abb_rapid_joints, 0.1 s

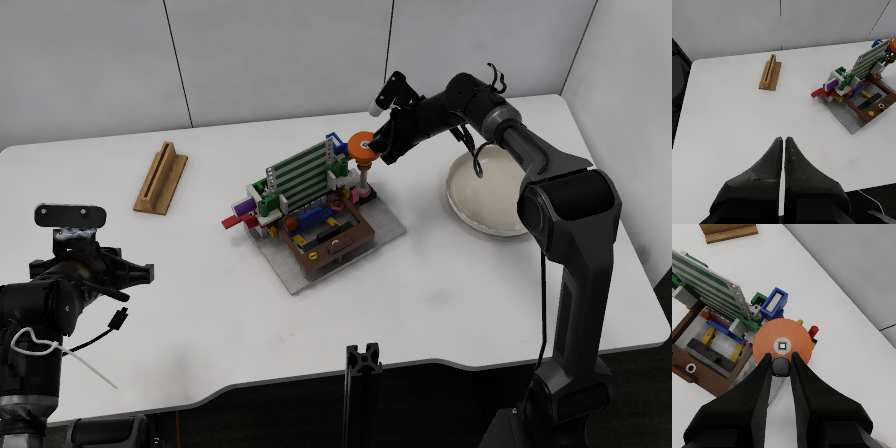R joints 15 112 -90 37 47 -65, 463 -110 182, 35 54 -76, 84 -54 1, 16. L joints -2 37 -48 -5 58 7, 198 284 295, 71 -10 -70, -14 -99 0, 0. Camera -291 43 1039, 57 -6 -82, -10 -99 0
T_ROB_R: MoveAbsJ [14.7,111.8,-90.4,37.1,46.9,-65.4], vmax, fine, tool0;
T_ROB_R: g_MoveTo 15.8;
T_ROB_L: MoveAbsJ [-1.9,37.4,-47.8,-5.3,58.1,7.0], vmax, fine, tool0;
T_ROB_L: g_MoveTo 0.0;

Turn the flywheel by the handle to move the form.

T_ROB_R: MoveAbsJ [16.8,111.6,-89.7,36.5,46.0,-63.7], vmax, fine, tool0;
T_ROB_R: g_MoveTo 11.8;
